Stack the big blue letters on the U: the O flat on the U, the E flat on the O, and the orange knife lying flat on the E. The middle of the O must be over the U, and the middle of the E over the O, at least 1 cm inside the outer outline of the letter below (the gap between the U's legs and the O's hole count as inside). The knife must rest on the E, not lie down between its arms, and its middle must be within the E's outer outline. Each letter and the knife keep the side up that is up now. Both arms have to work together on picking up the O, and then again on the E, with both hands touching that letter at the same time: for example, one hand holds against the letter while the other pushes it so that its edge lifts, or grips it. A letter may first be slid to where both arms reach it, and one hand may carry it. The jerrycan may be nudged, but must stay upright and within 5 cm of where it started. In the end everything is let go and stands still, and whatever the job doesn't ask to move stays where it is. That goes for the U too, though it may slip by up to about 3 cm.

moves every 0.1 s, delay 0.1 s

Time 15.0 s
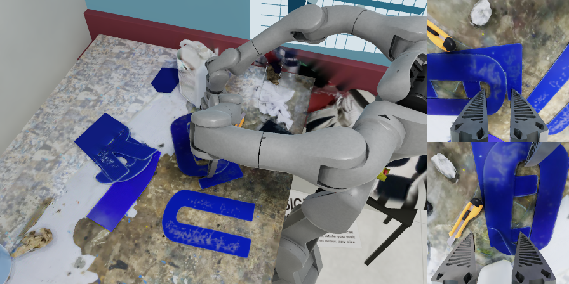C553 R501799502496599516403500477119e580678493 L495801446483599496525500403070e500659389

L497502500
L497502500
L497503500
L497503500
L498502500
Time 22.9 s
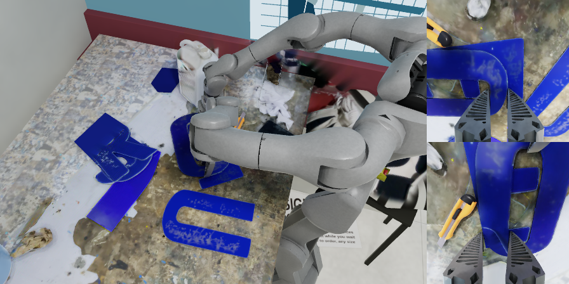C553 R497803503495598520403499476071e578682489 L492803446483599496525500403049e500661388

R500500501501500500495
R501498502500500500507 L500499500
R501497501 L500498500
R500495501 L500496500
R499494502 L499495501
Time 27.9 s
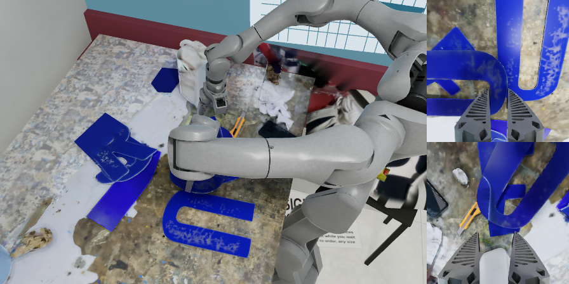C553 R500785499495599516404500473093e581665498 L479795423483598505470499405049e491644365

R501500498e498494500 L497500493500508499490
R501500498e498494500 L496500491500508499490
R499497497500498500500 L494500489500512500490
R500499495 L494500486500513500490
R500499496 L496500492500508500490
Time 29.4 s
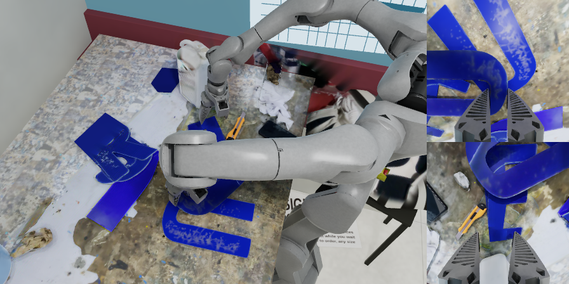C553 R501788497495599513404499471093e581666498 L471795410488599513428500431049e491637357

R501514499 L494501484499513500490
R501510499 L496500489499508500490
R502510498 L496500490499507500490
R502511499 L495501487499511500490
R502513499 L494501484499513500490
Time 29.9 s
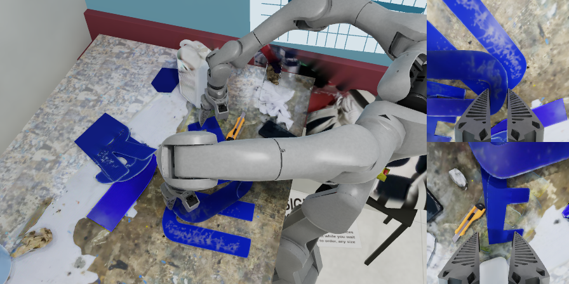C553 R501792497495599513404499471093e580669497 L469795405490598515417500445049e491636355

R502510498 L496501489500507499490
R502509498 L496501489500507499490e499503489
R501509499 L494501485499511500490e500503488
R501511499 L496502482499512500490
R502508498 L498502487499507499490
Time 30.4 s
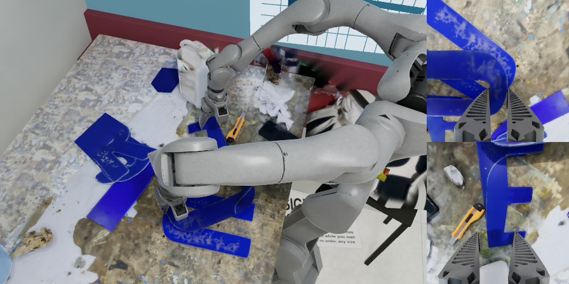C553 R501796497495599513404499471093e580672496 L465795399493598516408500462049e491635351

R502506498 L496502491499505500490
R501505498 L494504489499507500490
R501506499 L495505488500507500490e499506489
R501505499 L495504490500506500490e499507487
R502504498 L500505487499504499490
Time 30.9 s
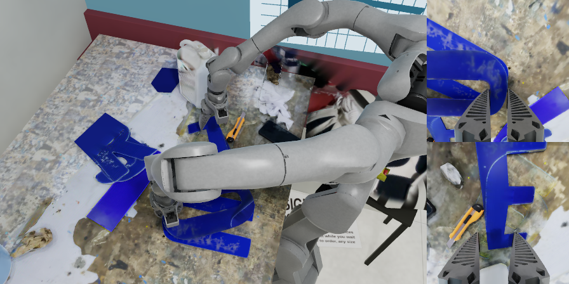C553 R501798497495599513404499471093e580673495 L462796395495598518404500474049e491636349

R502504498 L499506488499503499490
R502503499 L499507490
R501503499 L498507492499502500490
R501503499 L499506492
R501503499 L500506493e500507492
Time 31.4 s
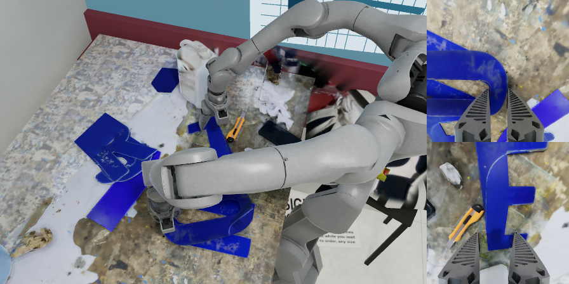C553 R501799497495599513404499471093e580674495 L461798392496598517403500477049e491638347

R501502499 L500506493500502500490e500507491
R501502499 L502507489
R501502499 L501505492
R501502499 L500504495
R501502499 L500505494
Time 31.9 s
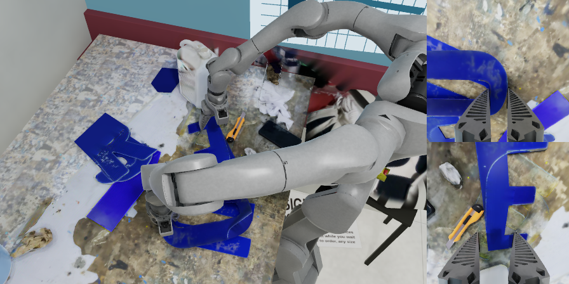C553 R501799497495599513404499471093e580674494 L460799390496598518402500478049e491640345

R501503499 L501505494499502500490
R501502499 L501504494
L501504495
L501504495e500505495
L501504495e500505495
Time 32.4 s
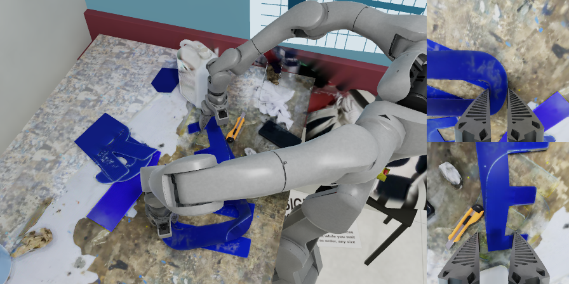C553 R501799497495599513404499471093e580674494 L459800390496598518402499480049e491641345

L502504493
L501504493
L501504494499501499490
R500501500 L501504494
L500503496
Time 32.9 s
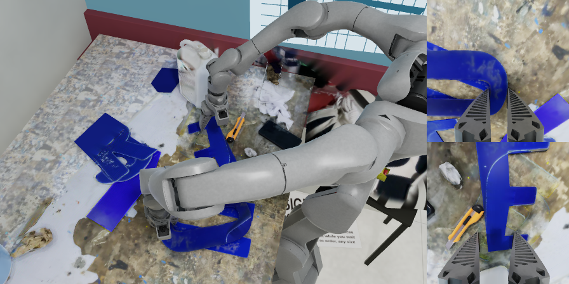C553 R501799497495599513404499471093e580674494 L459801388497598517402500480049e491642344

L500503496499502500490
L501503496
L502503497
L502503497
L502502497
L502502497
L502502497
L502502497
L502502497
L502501498
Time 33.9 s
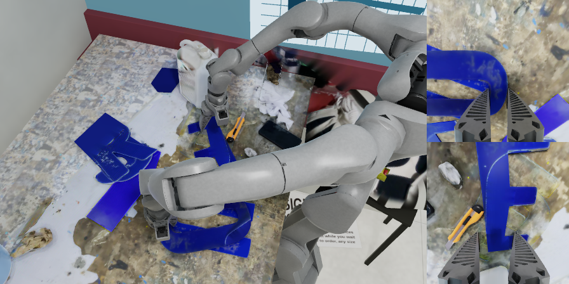C553 R501800497495599513404500471093e580674494 L459802387497599517402500481049e491642344

L502501499
hold
hold
L500500499500500500519
L500499499500500500519
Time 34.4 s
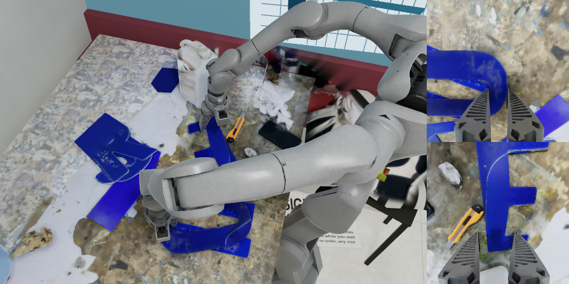C553 R501800497495599513404500471093e580674494 L459802387497599516402500481051e491642344

L500492499500500500514
L500486500
L502478502500497500500
L504474503500494500500
L509469507500488501500
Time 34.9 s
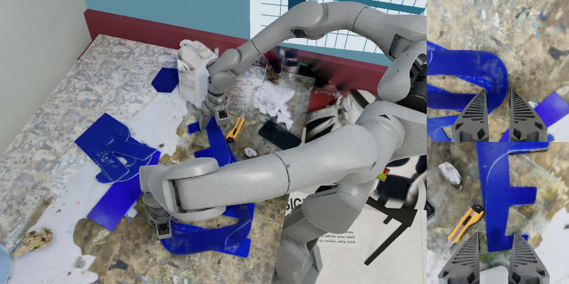C553 R501800497495599513404500471093e580674494 L461794388497598517403501478066e492637340

L514466510499484501500
L516463514500484500500
L516463513500485500500
L516464512500484500500
L516464513500484500500
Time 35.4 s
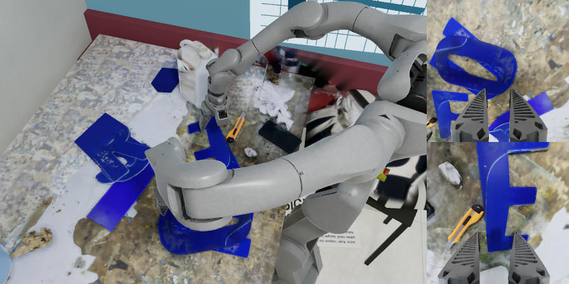C553 R501800497495599513404500471093e580674494 L469779394492599515412501452066e495630333

L508478508500492501500
L500491503
L500498500
hold
hold
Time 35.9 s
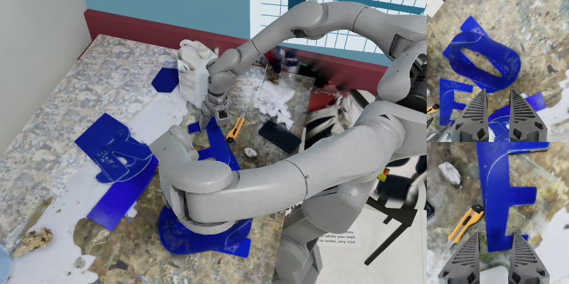C553 R501800497495599513404500471093e580674494 L472772397490598514418500443066e497627331

L499499502e499499502
L499499509501498500500e499499505
L499499519503496500500e497500508
L497500529505495501500e496501512
L496500537507494501500e495502515
L496500543508492501500e494503519
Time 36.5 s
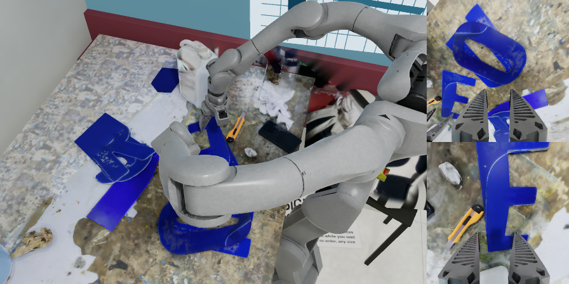C553 R501800497495599513404500471093e580674494 L471772406489597519421503439066e496627334

L496501548508490501500e494505523
L497502551508489501500e493507526
L499504551508487500500e493509528
L500505550508485499500e494511530
L501508547507484499500e495513531
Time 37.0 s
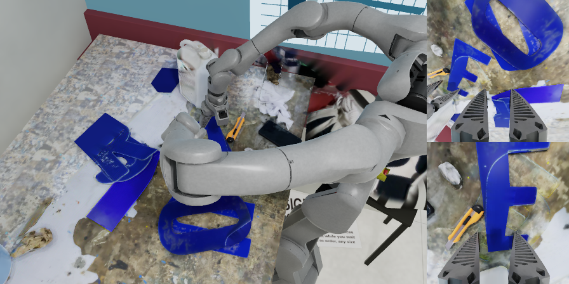C553 R501800497495599513404500471093e580674494 L470771434482593532438514423066e493631348

L503511542506483498500e496515533
L506515536505481497500e497517533
L509517530503480497500e499519533
L514521522501479496500e500521533
L518525513499479495500e502523533
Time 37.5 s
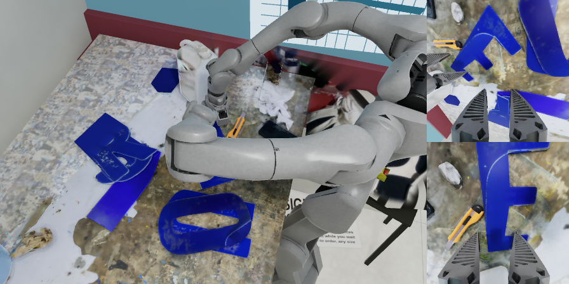C553 R501800497495599513404500471093e580674494 L473778452475592532469524408066e492639363

L523528505497479495500e504524531
L528529498496479495500e505524530
L533529490495480494500e507523527
L535527485493481494500e507522524
L537525482492483494500e508522522
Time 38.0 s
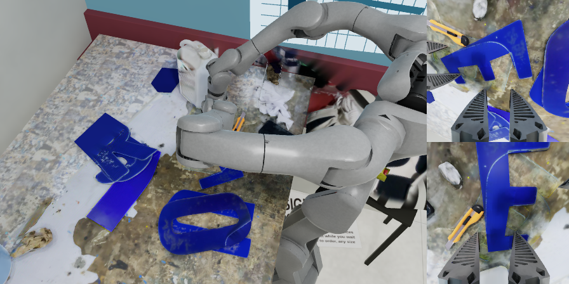C553 R501800497495599513404500471093e580674494 L484790451475595517505518402066e494649376

L538523479492485494500e509520520
L537519478492486495500e508517517
L533515480493488496500e508515514
L529512482494491496500e506512511
L522507486495494497500e505509508
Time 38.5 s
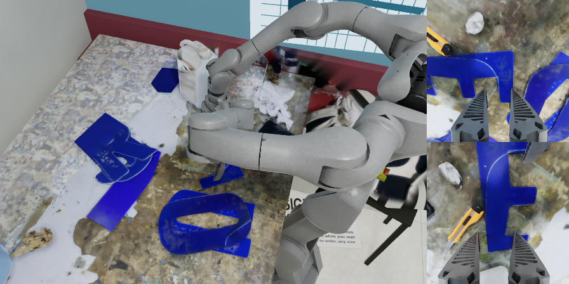C553 R501800497495599513404500471093e580674494 L502799440482598498530504405066e497657385

L513504493497496499500e503506505
L506502497e502503502
L502501499
hold
hold
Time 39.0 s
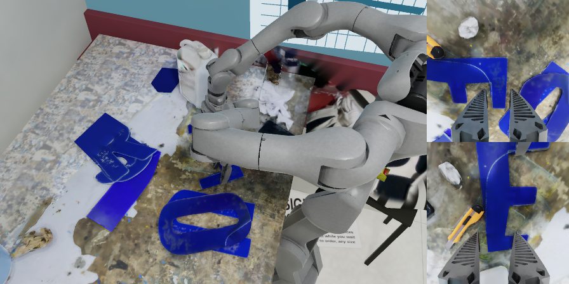C553 R501800497495599513404500471093e580674494 L506800438484598494535500406066e499660387

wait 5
L501501500
L501502499
L500502499
L499502500
L498503500
L499503500
L500503500
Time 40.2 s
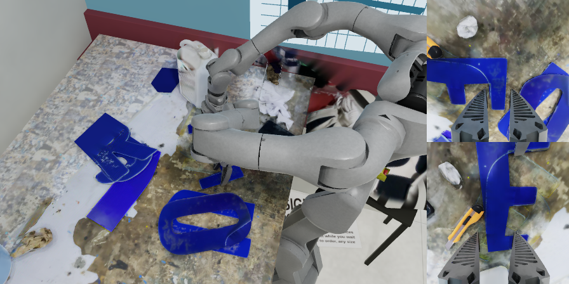C553 R501800497495599513404500471093e580674494 L506801437484598494535500406066e499660387

L500503500
L499504500
L499504500
L500504500500502500500
L500503500
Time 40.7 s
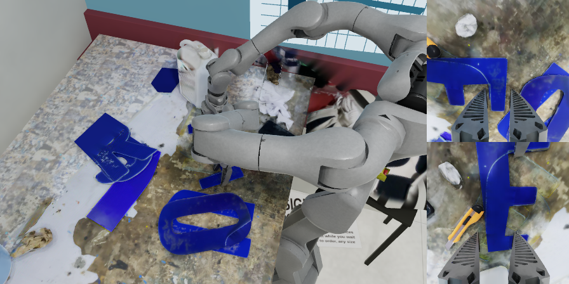C553 R501800497495599513404500471093e580674494 L506803437484599493535500407066e499661387

L499502500
L499502501
L499503501
L499503501
L500503500
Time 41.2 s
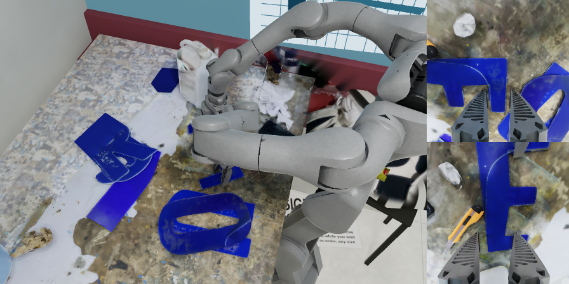C553 R501800497495599513404500471093e580674494 L506804437484599493535499406066e499662387

L500503500
L499503500
L499502501
L500500500
L500500500500500500500
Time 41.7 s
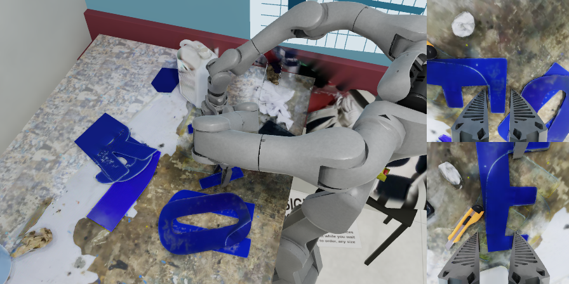C553 R501800497495599513404500471093e580674494 L507804437484599493535499406066e499662387

L500499500
hold
L499500500500500500493
L499500500501501500493
L499500500501501500487
L500500500500501500487
L500500500500501500487
L499500500500501500487
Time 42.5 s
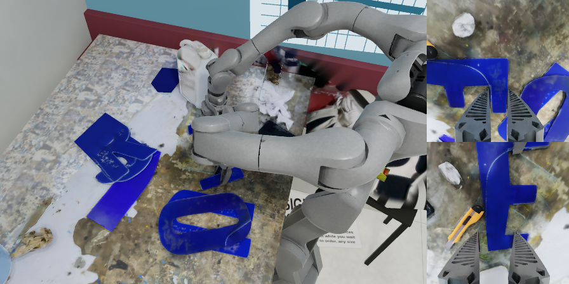C553 R501800497495599513404500471093e580674494 L507804437484599494535500406048e499662387

L499500500500500500493
R500501500500500500495 L500500500500500500493
R500502500500500500495 L499500500500501501493
R501503499500500500493
R501503499500500500493
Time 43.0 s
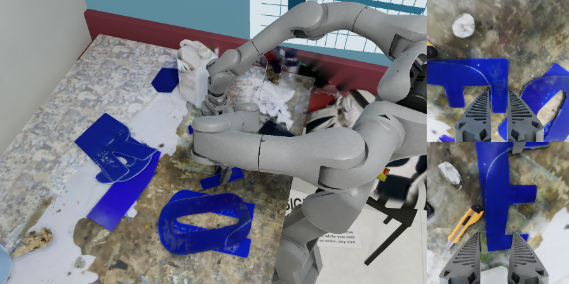C553 R501800497495599513404499471086e580675494 L507804437484599494534500406048e499662387

R501503500500500500495
R500503500
R500503501
R500503500
R501503500
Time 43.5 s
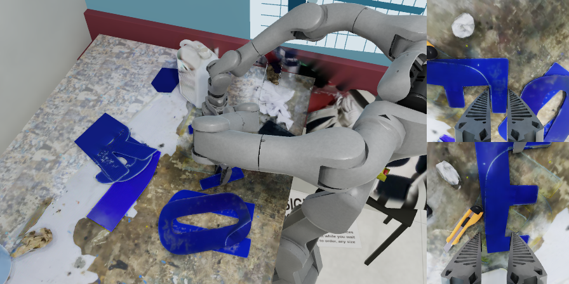C553 R502801496495599513404499471081e580675494 L507804437484599494534500406048e499662387

R501503500
R500503500
R500503500
R501503499
R501502500
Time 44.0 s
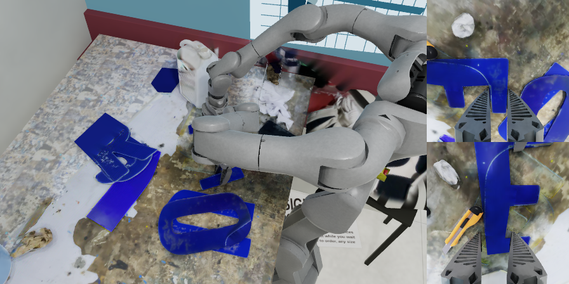C553 R502803496495599513404499471081e580676493 L507804437484599494534500406048e499662387

R500502500
R500502500
R500502500
R500502501
R500503501
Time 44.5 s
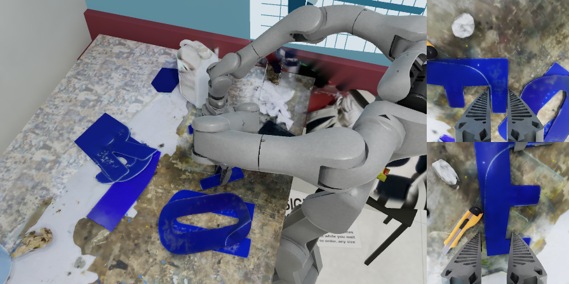C553 R502803496495599513404499471081e579677493 L507804437484599494534500406048e499662387

R500503500
R500502500
R500502500
R500502500
R501502500
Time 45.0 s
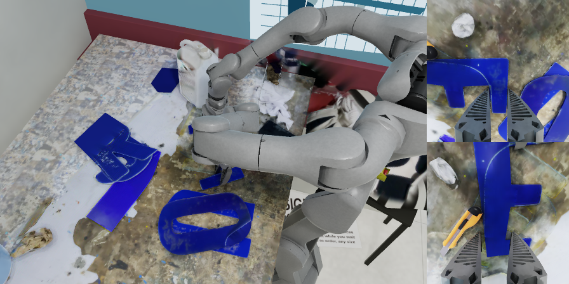C553 R502804496496599513404500471081e579678492 L507804437484599494534500406048e499662387

R500500500
hold
R500499500
R501498500
R501498500
R500498501
R499498502500501500495
R499498502500500500495
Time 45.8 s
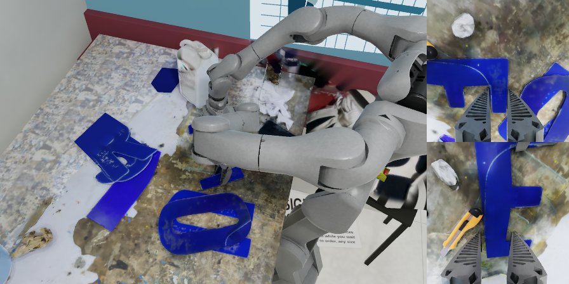C553 R502804495496599513404500470079e579677493 L507804437484599494534500406048e499662387

R500499502500500500493
R500499501500500500493
R500499501500500500493
R500499501500500500493
R500499501500500500493
